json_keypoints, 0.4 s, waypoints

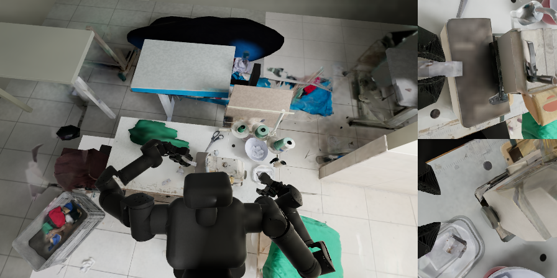R 171 -331 136, 22 27 -94, 77 -64 0, 42. L 330 110 152, -17 -50 -85, -96 29 2, 22. Camera 16 -14 1451, 34 0 -94, -2 -100 -1
{"right": {"points": [144.5, -362.9, 248.8, 147.4, -311.1, 136.2, 195.2, -351.0, 136.3]}, "left": {"points": [350.2, 170.5, 253.4, 310.1, 116.2, 152.0, 350.2, 104.1, 151.3]}}

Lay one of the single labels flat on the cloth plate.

{"right": {"points": [144.7, -363.0, 248.8, 147.2, -310.9, 136.2, 195.5, -351.2, 136.3]}, "left": {"points": [373.2, 124.9, 254.1, 345.3, 64.0, 153.3, 376.8, 58.2, 153.1]}}
